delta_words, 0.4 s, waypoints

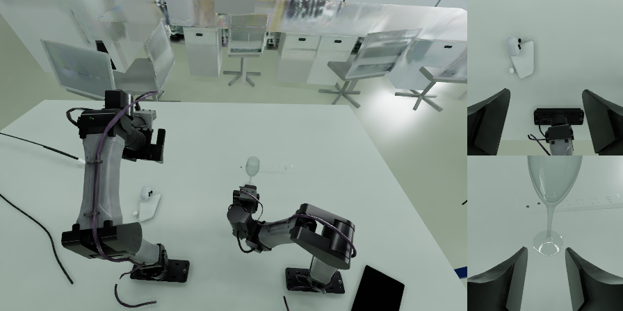R 75 733 389, 17 8 98, 99 -2 -17, 44. L -271 533 402, 3 88 47, 100 1 -8, 87. Camera 848, 2 78 62, 100 -3 0

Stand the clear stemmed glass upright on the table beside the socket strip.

R right 4 up 3 away 2 cw 1 tipleft 1 L right 0
